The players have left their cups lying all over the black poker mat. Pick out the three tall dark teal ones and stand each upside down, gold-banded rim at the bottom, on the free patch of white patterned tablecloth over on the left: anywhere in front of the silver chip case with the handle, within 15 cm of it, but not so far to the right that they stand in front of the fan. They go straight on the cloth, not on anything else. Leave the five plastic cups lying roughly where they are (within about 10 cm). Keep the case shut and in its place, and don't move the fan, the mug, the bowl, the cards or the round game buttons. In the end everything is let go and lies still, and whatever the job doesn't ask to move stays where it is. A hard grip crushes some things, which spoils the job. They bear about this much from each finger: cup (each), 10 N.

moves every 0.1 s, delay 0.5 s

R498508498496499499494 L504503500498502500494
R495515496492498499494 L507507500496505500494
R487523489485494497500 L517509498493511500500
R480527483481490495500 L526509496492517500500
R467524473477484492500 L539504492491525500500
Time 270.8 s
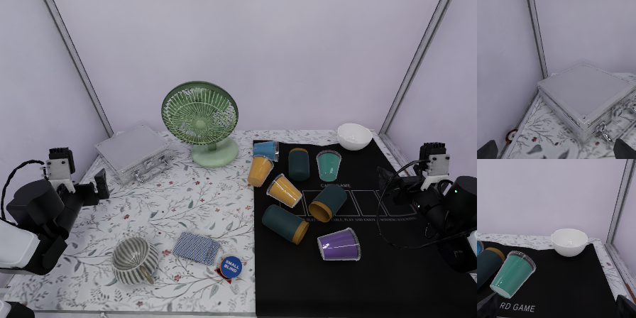C542 R601609360494510599600499506095 L395609361481511598598509518095

R455525466473479491500 L548501488490531500500
R446519461471475489500 L556497485490537500500
R442511461472473488500 L560494483490540500500
R441504464473472488500 L563491484491542500500
R441503463473471488500 L563486486492542499500
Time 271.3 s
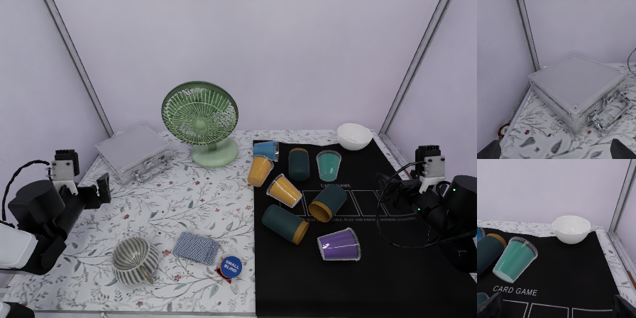C542 R600613358492521597600497509090 L398612361489517598599510510089

R442505461472472487500 L563480487493542499500
R443504459472472487500 L562479485493542499500
R442500465476474489500 L563479482493543499500
R444498472480476490500 L562479480494543499500
R448506478485481493500 L561480479493543499500
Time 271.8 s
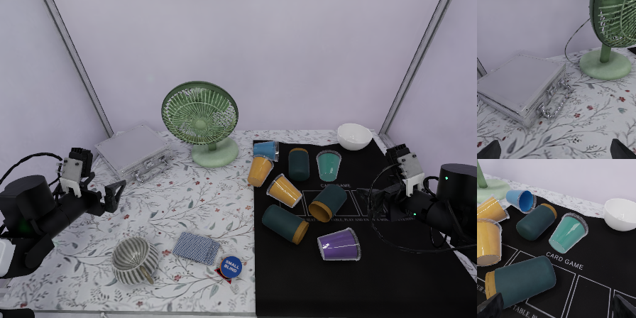C542 R579611347469545584592491539090 L416610356527526593595508470089

R451511482490485495500 L559483478492543500500
R460520484494490498500 L558484476491543500500
R466523488497494499500 L556483474491543499500
R477523492498498500500 L555483473491542499500
R484526492498499499500 L553483473490541498500
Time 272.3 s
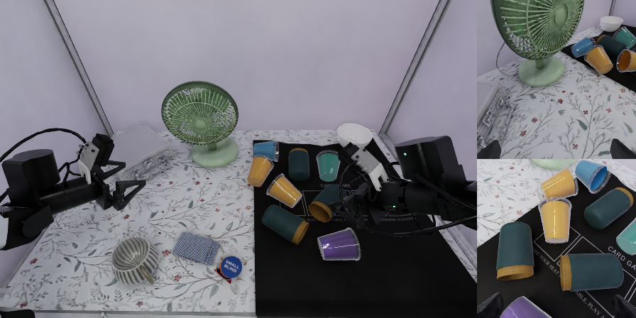C542 R556609337452568555573495569090 L436603352565531569572503431089

R492520495 L548482477492537498500
R495510499 L543481480493534497500
R495500503 L535481485495527497500
R495498503502501502500 L530480490497522496500
R496499502 L519484490497515496500
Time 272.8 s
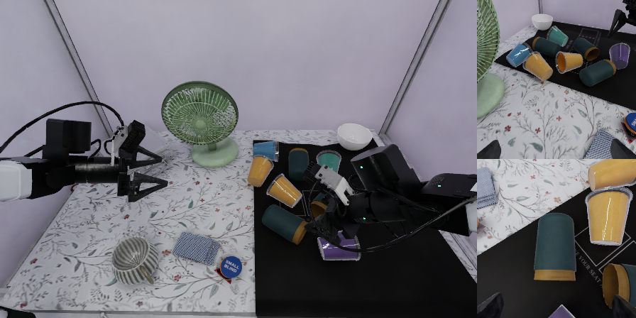C542 R542618329449576540561500579090 L456597349588537528532495406089

R497499501 L511487490498510496500
L505489489498507496500
L504489490498505496500
R500502499 L504488492499505496500
R500502499 L504488493499504496500
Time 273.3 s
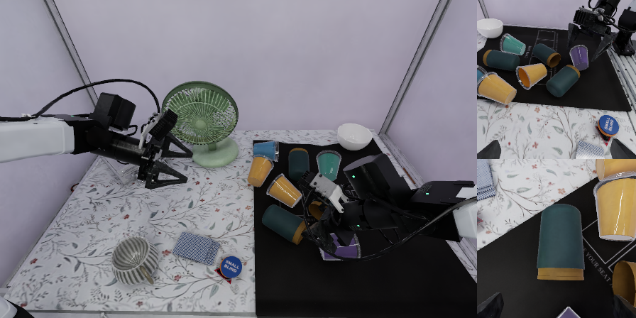C542 R541622328449577539561500579090 L471593347592539497501491400089

L504488494499504496500
L503491496500503497500
L502495498
hold
hold
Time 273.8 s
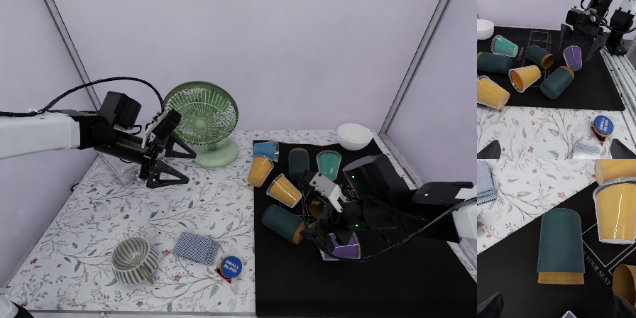C542 R540622329449576540562500579090 L472593346592538493497489401089

hold
hold
hold
hold
hold
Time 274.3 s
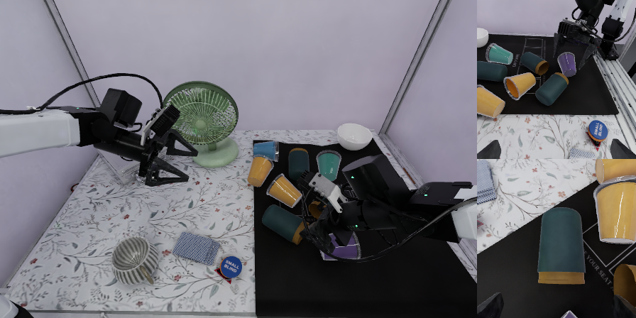C542 R540622329449576540562500579090 L473590345593535489493489401089

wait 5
R499500501501500500500
R499499503501500501500
R497503506502501501500
R495506509
R490514514
R487519517
R483525520
R480526522502501501500
R477524522502501502500
R476521522502501502500
R476510523503501503492
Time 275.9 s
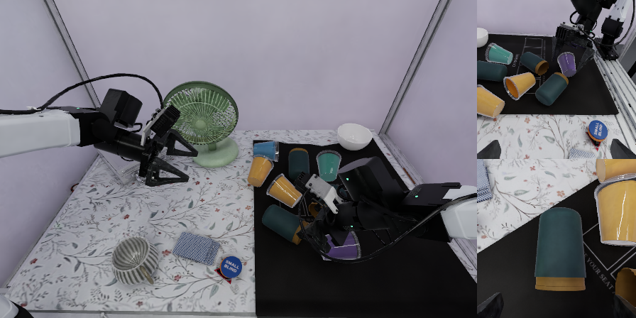C542 R539625330450577540562500579090 L473590345593535489493489401089

R478502523504501504492
R482495519505501504494
R486493515504501504500
R489491512504501504500
R491490512503501503500
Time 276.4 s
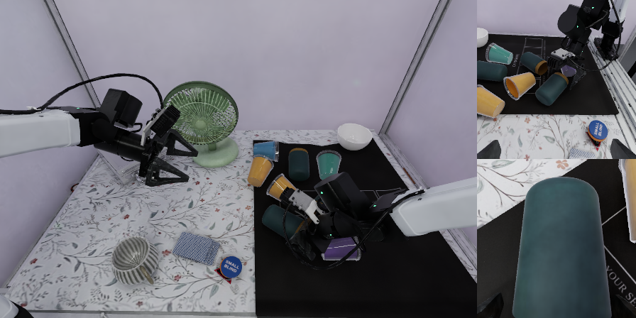C542 R535642333454581535562501579089 L473590345593535489493489401089

R491489512503501503500
R492490511503501503500
R492491510503501503500
R493491509502501503500
R494492509502501502500
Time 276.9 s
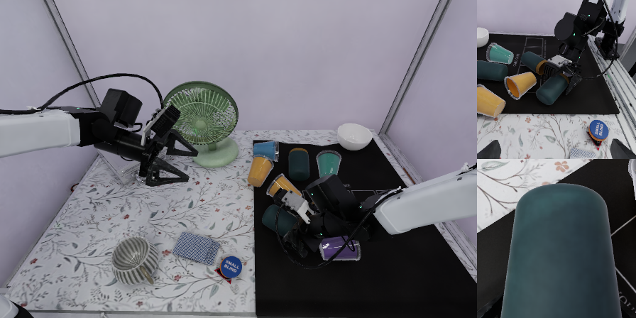C542 R532645336453581536562501579082 L473590345593535490493489401089

R495493507
R498497503
hold
R502502499
R502502499
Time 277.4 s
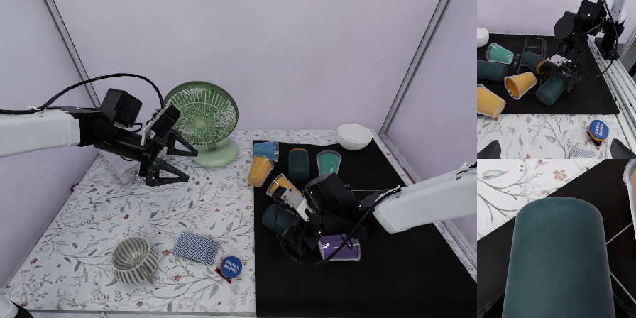C542 R531643337452579537562501578082 L473590345593535490493489401089

R501502498
R501502499
R501502499
R501502498
R501501499
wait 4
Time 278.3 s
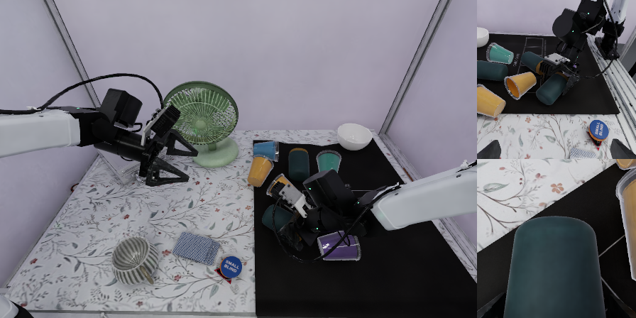C542 R530642339451578539563500578082 L473590345593535490493489401089

hold
hold
hold
hold
R501501499500500500484
R501501499500500500484
R501501499500500500489
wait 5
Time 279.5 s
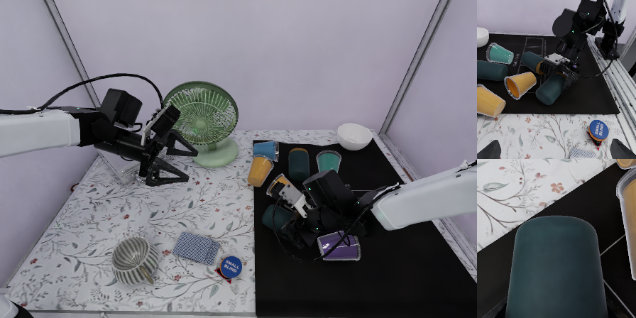C542 R530642339451578539563500578067 L473590345593535490493489401089

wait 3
R502501497499500499500
R504501496498500498500 L500500499
R506496493497500497500 L500500500500501501500
R507491491495499496500
R511478487495499495500 L501500501
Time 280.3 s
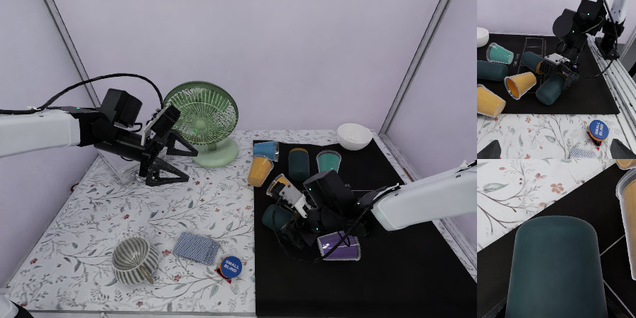C542 R530642339451578539563500578067 L473590345593535490493489401089

R513465486495499496500 L501500501
R510443488499499499500
R506426491503498503500
R493416498508495508500
R483413502512491512500
R464424506515483515500
R449433508517477517500
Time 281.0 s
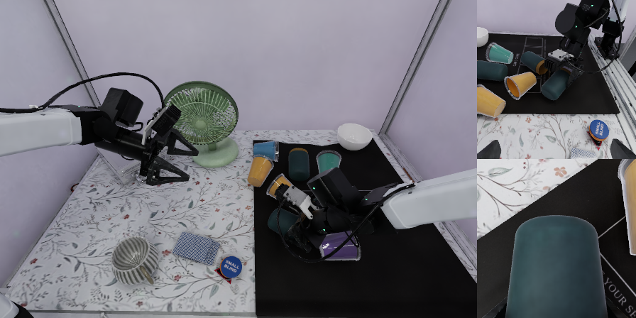C542 R534639334455583534563502578067 L473590345593536489493489401089

R432448511518471517500
R420456516519468519500
R418465519518468518500
R422469520517470518500
R434467517516476517500
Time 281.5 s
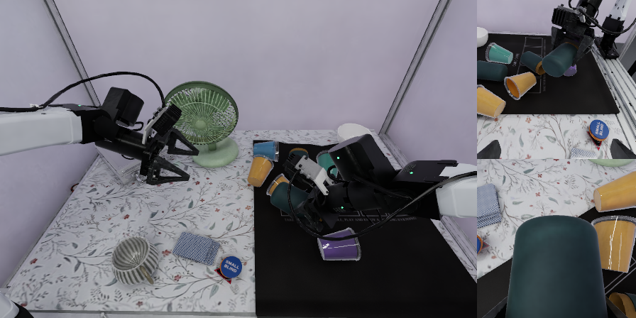C542 R531613334445573541558498581067 L473590345593536489492489401089

R444465515515480516500
R459466510512485513500
R470469507510489511500
R479472505507492509500
R484474502506494508500
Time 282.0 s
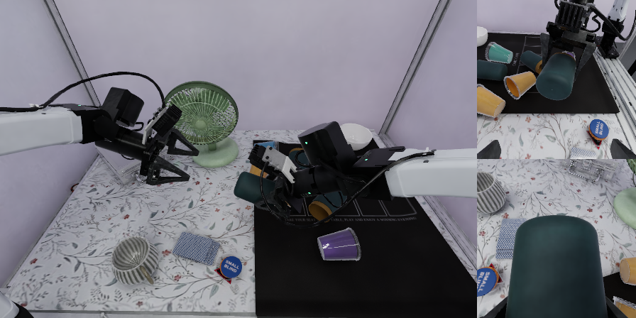C542 R509609340426561529531493595067 L473590345592536489492489401089

R485475502505495508500
R486476502505495507500
R486476502505495507500
R488478502505496506500
R491485501504497505500
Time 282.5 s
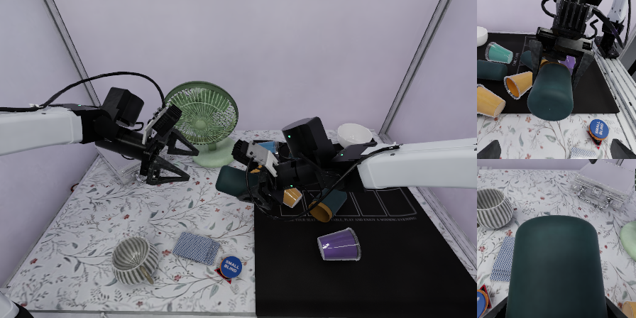C542 R500607343420554524521489597067 L473590345593536489492489401089

R496495500502498502500
hold
R501502500
R502502501
R502502501
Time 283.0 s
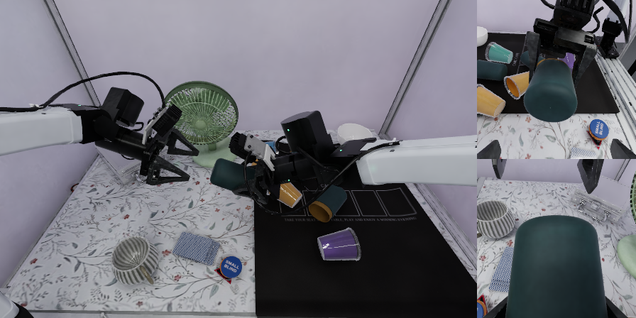C542 R497601344416549523519486597067 L473590345593536489492489401089

R502502501
R502502501
R501502501
R502502501
R501501501
R501501501
R501501501
R501502501
R501501501
R501501501
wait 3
L502499503
L504498506501498499500
L511499507501497499500
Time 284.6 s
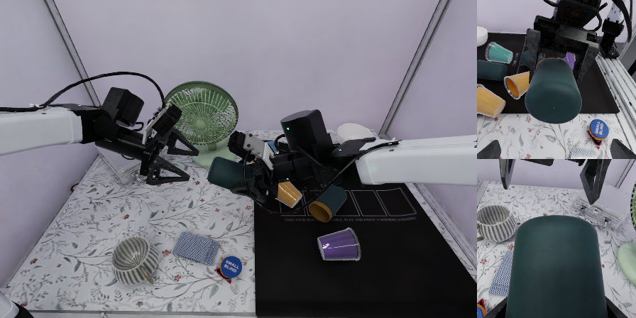C542 R496600344415547522517485597067 L473590345592536489492489401089

L517500506501496499500
L526505503501496499500
L531510501499496500500
L532517497498497501500
L531521495497498501500
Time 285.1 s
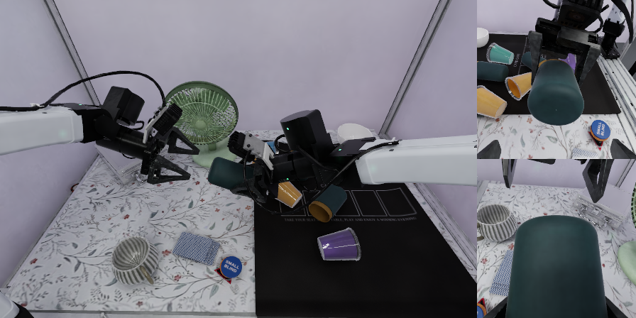C542 R496600344415548522517485597067 L474589346593536489493490401089

L523522496496498502491
L517522496496498502491
L509517498497498502494
L504514498497498502500
L500512498497498502500
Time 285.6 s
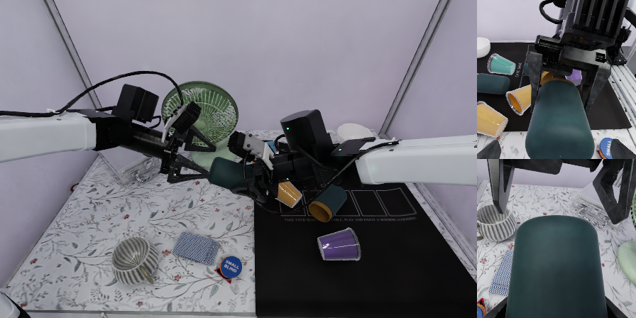C542 R496600344415548522517485597067 L485589346593534491493493401089

L498512498497498502500
L498512498497498502500
L498512498498499502500
L498512498498499502500
L498511498
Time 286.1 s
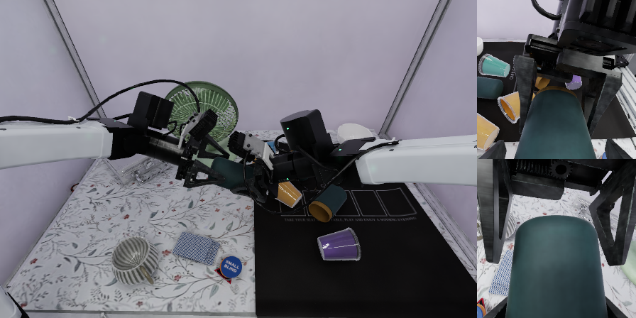C542 R496600344415548522517485597067 L492592345593535490492492401081

L498508498
L499504499
hold
hold
hold
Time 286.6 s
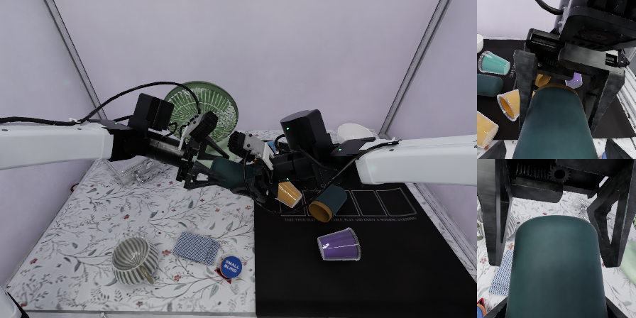C542 R496600344415548522517485597067 L492593344593535490493490401081

hold
L500499500500500499484
L500499500500500499484
L500499500500500500489
hold
hold
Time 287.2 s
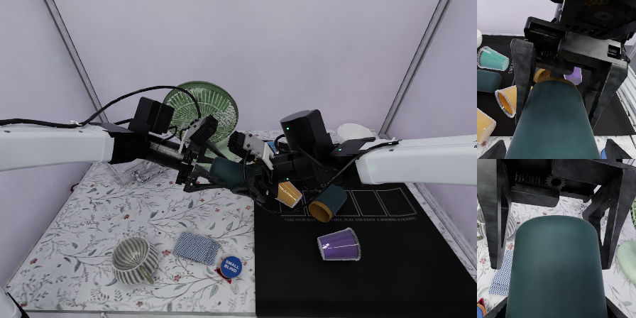C542 R496600344415548522517485597067 L491595344593536490494489401081

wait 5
R500500500500500500522
R500500500500500500522
R500500500500500500516
R501501499 L501497501
L501496502
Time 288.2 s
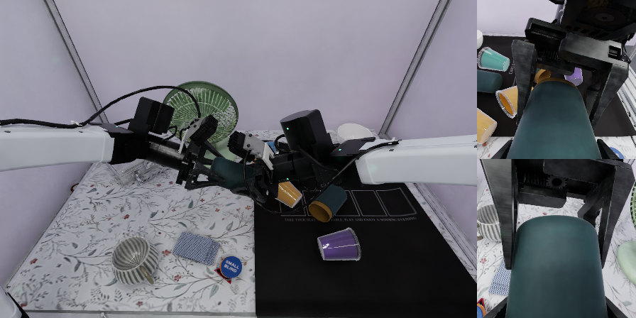C542 R496600344415548522517485597067 L491595344593536491494490401066

L501496502
R501502498 L501497501
R502502498 L501497500
R508500496499499500500 L495497498500502499500
R514499493 L490497496500503500500
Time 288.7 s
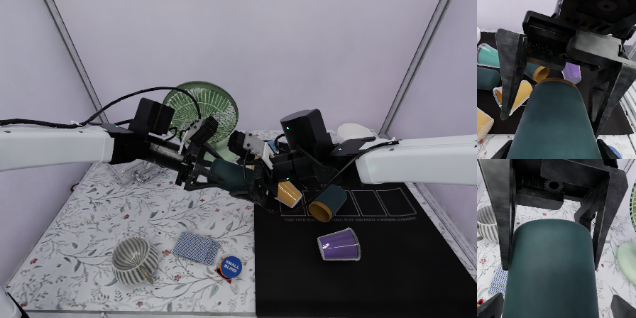C542 R496600344415548523517485597088 L491596344592537490494488401066

R526497492497501499500 L475499493498503503500
R537493489495502499500 L463499490497504506500
R545489496493508499500 L443496494498503510500
R549490502490514499500 L431490495499503513500
R547499509485520497500 L422486500502503518500
R544510514480526496500 L417489503502503522500
R540519521476531494500 L414497505502502527500
R539523525474534494500 L412509506499501531500
R538520527474536494500 L410520505495500534500
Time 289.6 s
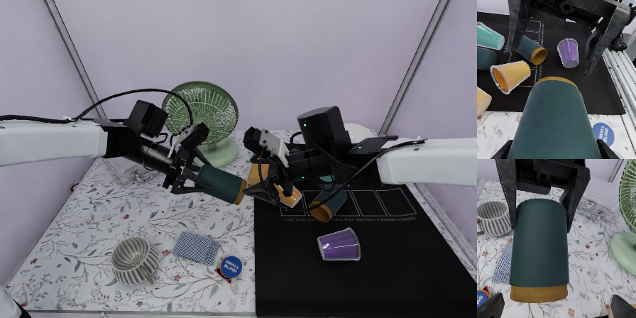C542 R505597344416548526523486596089 L481600344588546488495484401066

R536515531476536495500 L409523505494500535500
R535515532476537495500 L408520505494500534500
R536520530475537494500 L408516506495500534500
R538522528474537494500 L408515506495499534500
R538521527474537494500 L408515507495499534500
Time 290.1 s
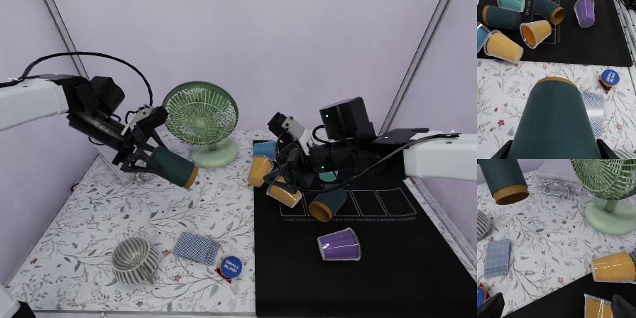C542 R519598352428557540550503586089 L452595353574567496501492400066

R539520525474538493500 L408515508496498534500
R540520523474538493500 L408514511497497533500
R539520522474537493500 L414518512498497530500
R539520521475536493500 L421521512499497526500
R535521525478532494500 L436527508498498520500
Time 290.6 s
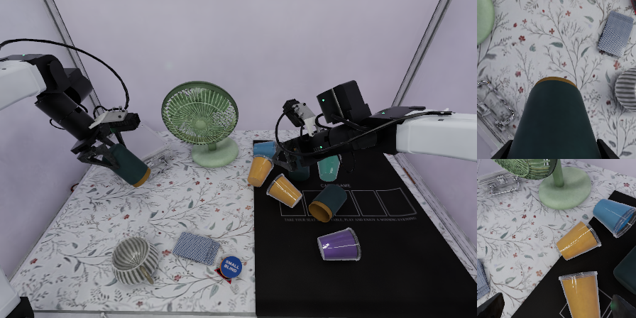C542 R529600365448569550580519557089 L420600363543590500509496400066

R532522527482528495500 L448529506498498515500
R528529526486521496500 L464530499497499510500
R527535525490517497500 L475532492494499506500
R525540517492511496500 L484527487493499503500
R522540513493507496500 L488519487493499502500
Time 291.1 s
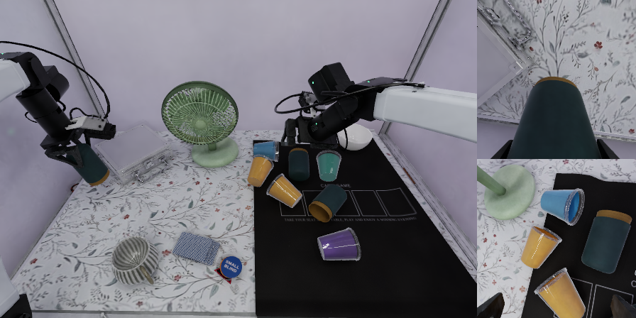C542 R539602379471583548596526514089 L391606370510599503514502401066

R517532507495505496500 L490513488494499501500
R513525505497503497500 L491510488495499501500
R509515502498502498500 L491510488494499501500
R506512500498502498500 L492509487494499501500
R506512497497502498500 L492508488494499501500
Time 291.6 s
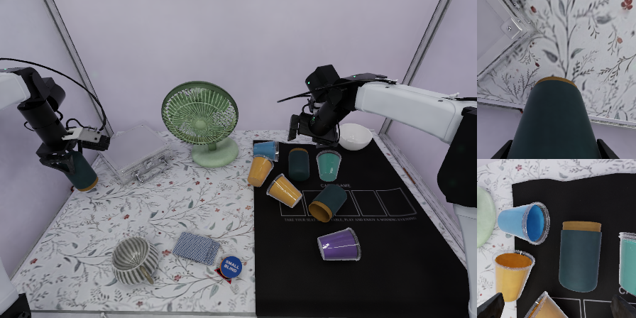C542 R547613391482589543596525490089 L382614372501600503515503401066

R505513496497502497500 L492508488494499501500
R505513496497501497500 L493508489495499501500
R506513496497501497500 L496507490495500500500
R505512496497501497500 L499504493497500500500
R505511496497501498500 L501500496
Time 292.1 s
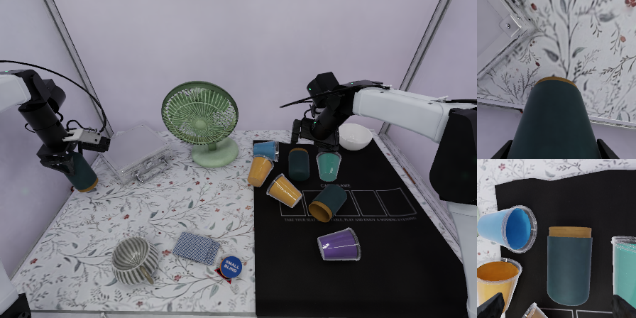C542 R550617393483589542596524488089 L381615372501600503515503401066

R504506498 L501499498
R503502498 L501498498
R502499499 L501497499
L501498500
L501498500
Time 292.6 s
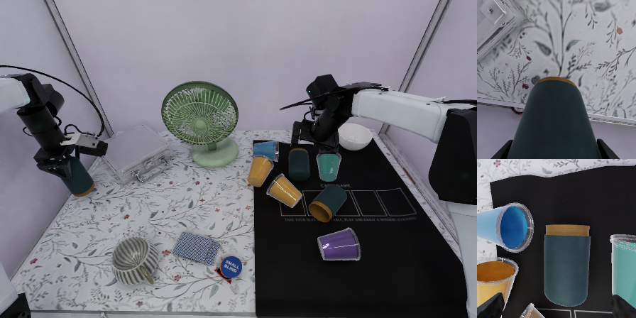C542 R551619393485590541597523487089 L379618370500600499516499401066

L501498500
L501498500
L501497501
L501497501
L501497501
L501497501
L501497501
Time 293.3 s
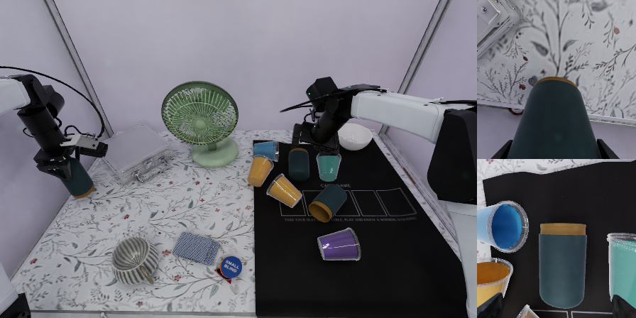C542 R551621392486591540597522486089 L379618369500600498516498401066

L500497501
L501497501
L501497501
L500497501
L500497501
